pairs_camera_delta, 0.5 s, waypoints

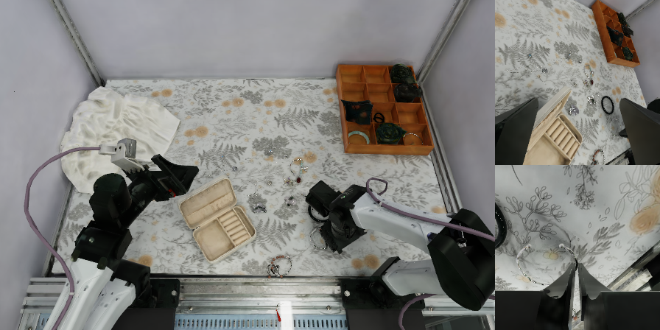R 226 215 961, 21 43 88, 49 73 -47, 5. L -159 15 841, 45 -65 61, 72 -13 -68, 92. Camera 971, -2 -51 -86

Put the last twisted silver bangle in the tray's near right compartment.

R: position x=+11 y=-39 z=-31 rotation rx=+0.3 ry=-0.3 rz=+0.0 grip=-5 | L: position x=+0 y=+0 z=+0 rotation rx=+0.1 ry=+0.0 rz=+0.0
